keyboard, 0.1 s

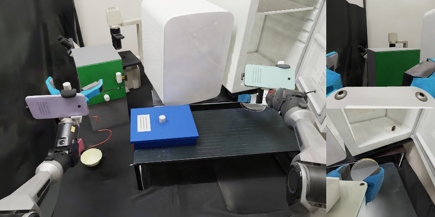R 343 517 716, 14 54 83, 99 0 -17, 88. L -307 412 714, -7 -28 96, 100 2 8, 135. Camera 744, 0 61 79, 100 1 0

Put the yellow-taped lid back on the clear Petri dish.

R> d16 r13 w11 i2 e1 x4
